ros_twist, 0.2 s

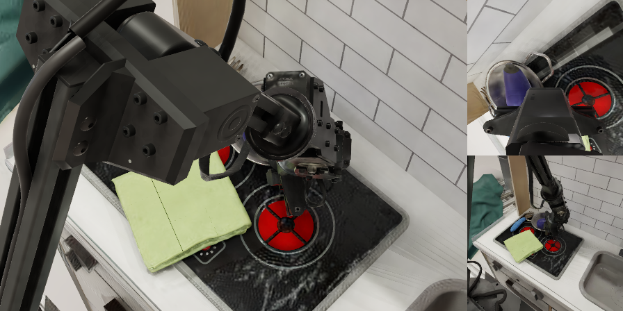R 319 56 23, 21 35 -91, -52 -75 -41, 12. Camera 38 -175 649, 35 37 -86, 72 -69 0

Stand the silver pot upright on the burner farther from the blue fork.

twist: {linear: {x: 0.000, y: 0.002, z: 0.001}, angular: {x: 0.00, y: 0.00, z: 0.00}}
gripper: {position: 0.010}
